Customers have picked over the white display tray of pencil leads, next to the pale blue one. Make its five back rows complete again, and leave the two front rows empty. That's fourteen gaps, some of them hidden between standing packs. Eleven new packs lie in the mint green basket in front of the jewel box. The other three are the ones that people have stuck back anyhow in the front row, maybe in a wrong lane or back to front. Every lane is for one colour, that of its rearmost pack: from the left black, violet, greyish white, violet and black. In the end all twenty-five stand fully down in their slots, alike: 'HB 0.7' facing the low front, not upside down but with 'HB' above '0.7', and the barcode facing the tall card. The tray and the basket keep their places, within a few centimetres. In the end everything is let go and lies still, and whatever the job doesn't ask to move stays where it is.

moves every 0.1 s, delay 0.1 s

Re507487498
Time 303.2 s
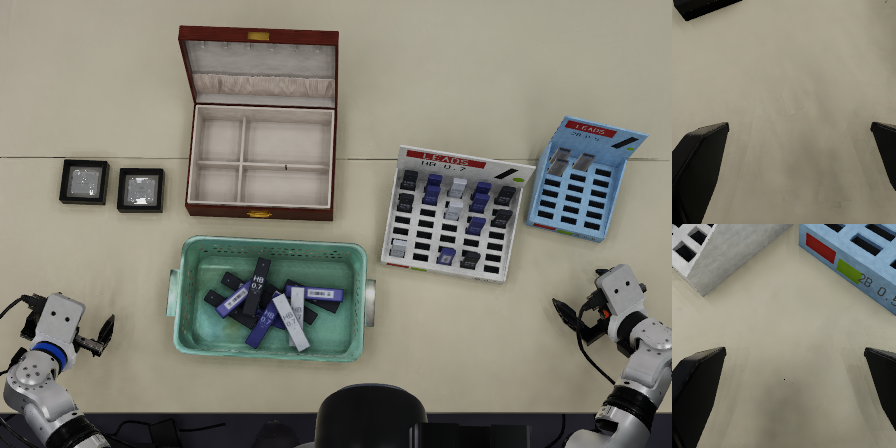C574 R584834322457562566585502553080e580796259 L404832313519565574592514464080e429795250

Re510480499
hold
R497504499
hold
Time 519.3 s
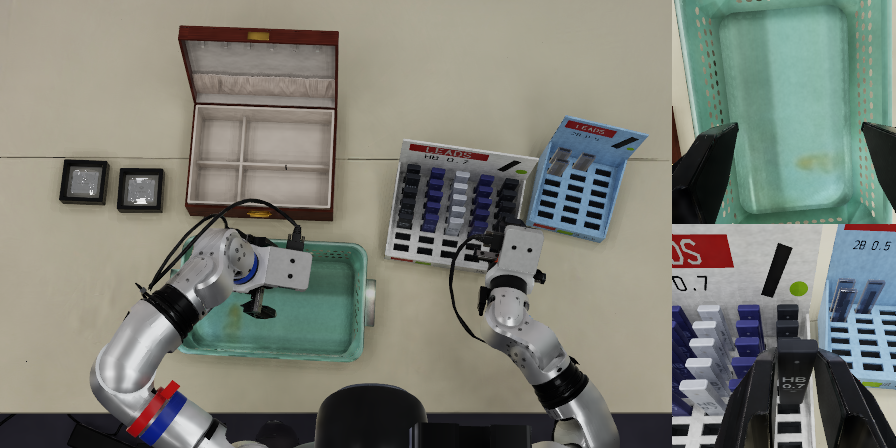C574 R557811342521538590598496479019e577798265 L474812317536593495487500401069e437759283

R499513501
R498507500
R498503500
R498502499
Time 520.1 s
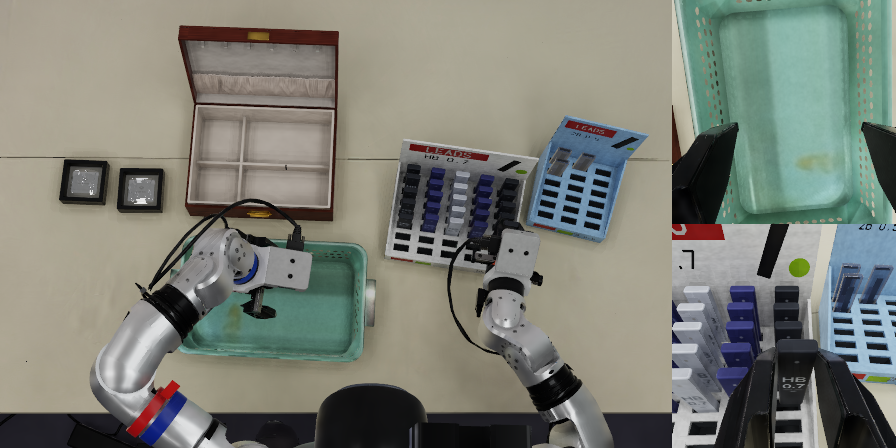C574 R557814343522538590598495479019e576800264 L474812317536593495487500401069e437759283

hold
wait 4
R499503499
R498505499500499500490
R498506499
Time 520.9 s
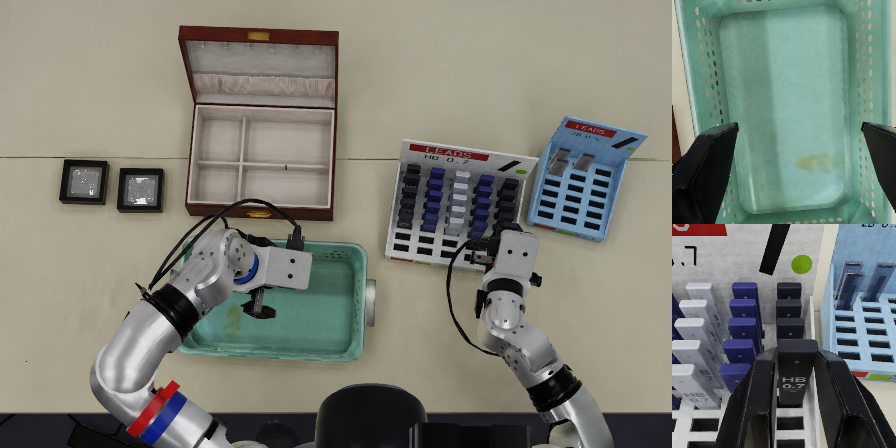C574 R556815342521538590598495479019e576800263 L475812317536593495487500401069e437759283

R499505500
R500506501
R501507501
R500509501
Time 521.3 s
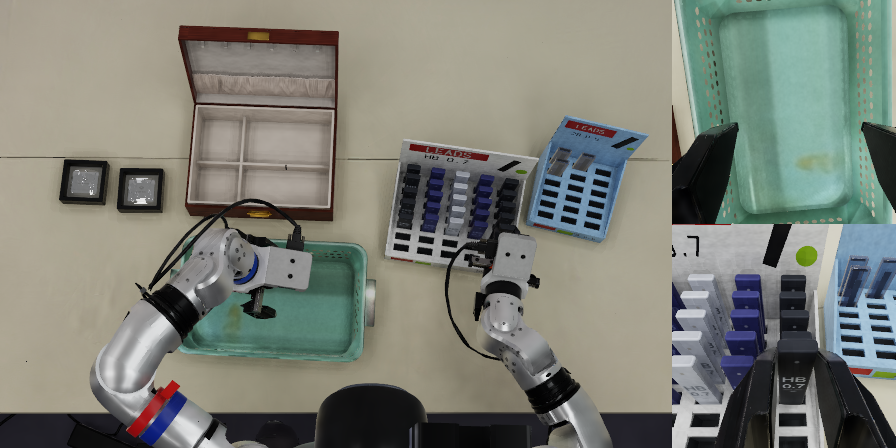C574 R556816342520537591598495480019e575801263 L475812317536593495487500401069e437759283

R500510501
R500509501
R501508501
R501509501
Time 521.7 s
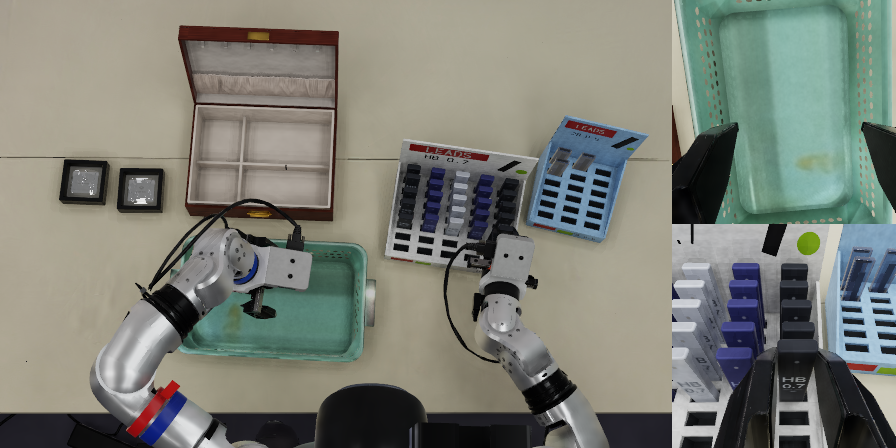C574 R556819342520538590598495480019e575802262 L475812317536593495487500401069e437759283

R501510501
R500508501
R500504500
hold
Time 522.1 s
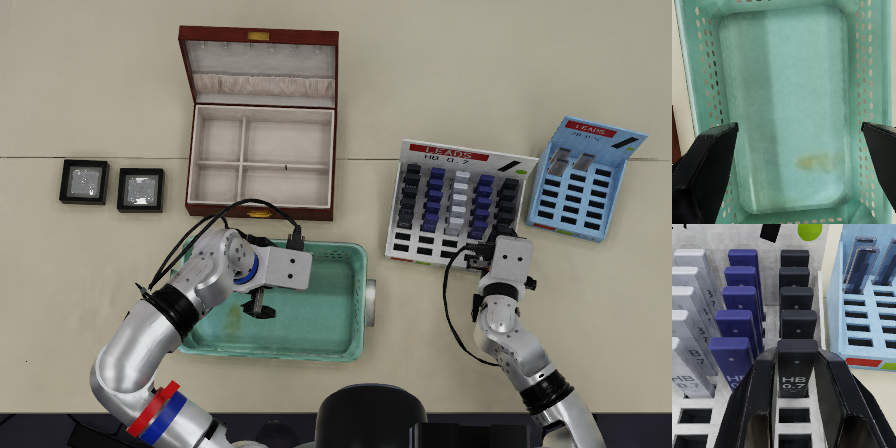C574 R556821343520538590598495480019e574803262 L475812317536593495487500401069e437759283

hold
hold
hold
R500501500499500500514
R500501500499500500509
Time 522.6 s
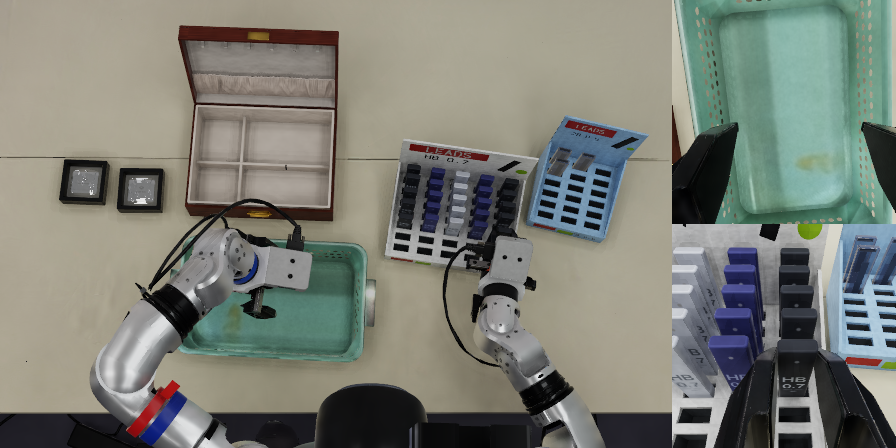C574 R556821342520538590598495480022e574803262 L474812317536593495487500401069e437759283

R500501500499500500505
hold
hold
hold
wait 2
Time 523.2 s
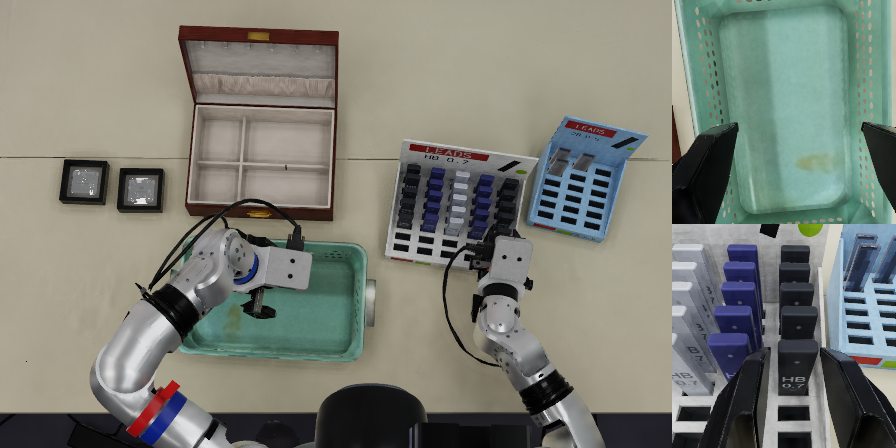C574 R556822342520538590598495480028e574803262 L474812317536593495487500401069e437759283

R500488496
R500476491
R513472481502488501500
R526477474503478501500
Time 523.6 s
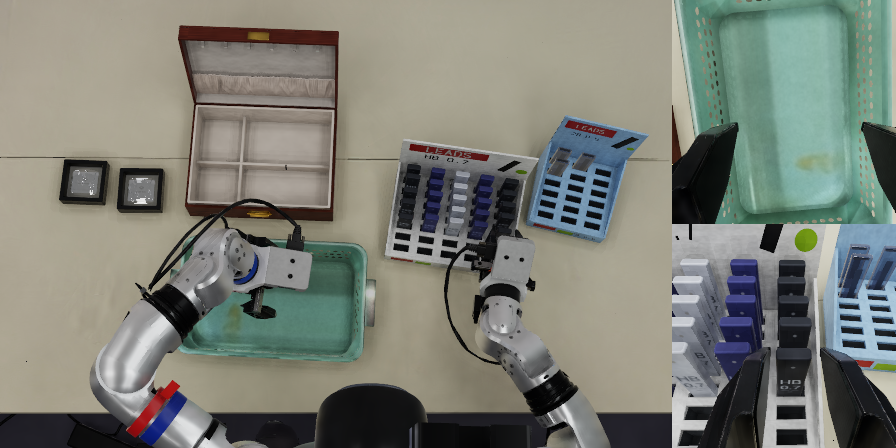C574 R557817339517539590599495484028e577798258 L474812317536593495487500401069e437759283

R532479475505473502532
R526473482508473505532
R525475488508478504518
R523477491508482502500
